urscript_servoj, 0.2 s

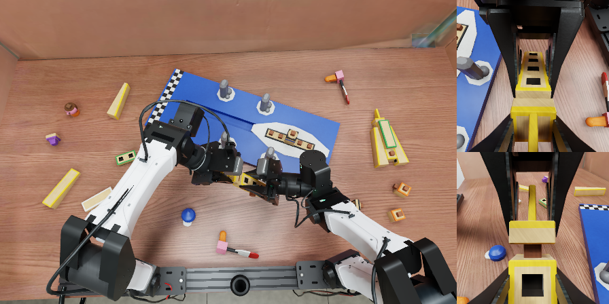R joints 20 77 22 27 -55 -21, 235 -17 159, 21 94 -28, 98 -22 -2, 32. L joints -21 94 72 -61 44 76, 245 22 183, -17 -68 -71, -98 22 3, 30. Camera 32 32 909, 36 -1 -93, -4 -100 0
servoj([0.3516, 1.3427, 0.3875, 0.4660, -0.9582, -0.3710]) # right
rq_move(169) # right
servoj([-0.3711, 1.6414, 1.2652, -1.0662, 0.7763, 1.3347]) # left
rq_move(172) # left

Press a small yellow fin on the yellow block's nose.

rq_move(207) # right
servoj([-0.3825, 1.6509, 1.2668, -1.0682, 0.7712, 1.3317]) # left
rq_move(207) # left
